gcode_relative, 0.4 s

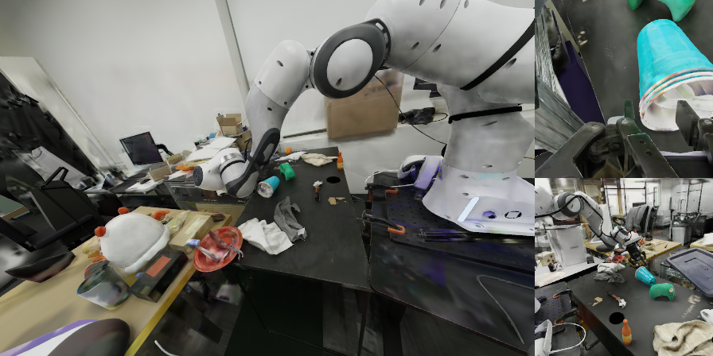R 700 36 85, 5 -79 -61, -96 12 -24, 41. Camera 227 539 463, 54 -70 -46, -84 -50 -22

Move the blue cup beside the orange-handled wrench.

G91 G1 X-0.8 Y0.3 Z0.0 A0.1 B-0.3 C0.0 S41.9
